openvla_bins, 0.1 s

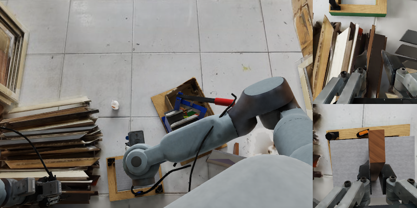R -67 216 1077, -9 24 97, 99 -10 12, 12. L -292 294 1034, 49 23 84, 18 91 -36, 23. Camera 1190, 0 -37 -93

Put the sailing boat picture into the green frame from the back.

127 129 130 128 128 128 0 128 128 128 128 128 128 56
